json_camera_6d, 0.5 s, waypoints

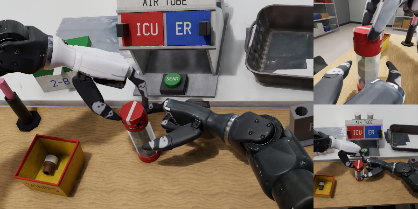R -28 53 816, -89 45 9, -29 -70 66, 64, tips 9 83 168, 8 160 176, -5 102 119, -25 104 120, -43 106 119. L -45 11 769, 40 82 42, 86 -49 13, 40, tips -17 84 166, -18 146 177, -2 100 118, 18 103 120, 36 106 119. Camera 693, -22 -61 -76
{"right": {"position": [-0.028, 0.053, 0.816], "rotation": [-0.353, -0.561, -0.749, -0.286, -0.698, 0.657], "gripper": 0.064, "thumb": [0.009, 0.083, 0.168], "index": [0.008, 0.160, 0.176], "middle": [-0.005, 0.102, 0.119], "ring": [-0.025, 0.104, 0.120], "little": [-0.043, 0.106, 0.119]}, "left": {"position": [-0.045, 0.011, 0.769], "rotation": [-0.307, -0.312, 0.899, 0.864, -0.488, 0.126], "gripper": 0.040, "thumb": [-0.017, 0.084, 0.166], "index": [-0.018, 0.146, 0.177], "middle": [-0.002, 0.100, 0.118], "ring": [0.018, 0.103, 0.120], "little": [0.036, 0.106, 0.119]}}

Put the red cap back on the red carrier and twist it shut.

{"right": {"position": [0.006, 0.026, 0.802], "rotation": [-0.348, -0.551, -0.758, -0.287, -0.707, 0.646], "gripper": 0.069, "thumb": [0.009, 0.083, 0.168], "index": [0.008, 0.160, 0.176], "middle": [-0.005, 0.102, 0.119], "ring": [-0.025, 0.104, 0.120], "little": [-0.043, 0.106, 0.119]}, "left": {"position": [-0.045, 0.011, 0.769], "rotation": [-0.307, -0.314, 0.898, 0.865, -0.486, 0.126], "gripper": 0.000, "thumb": [-0.017, 0.084, 0.166], "index": [-0.018, 0.146, 0.177], "middle": [-0.002, 0.100, 0.118], "ring": [0.018, 0.103, 0.120], "little": [0.036, 0.106, 0.119]}}
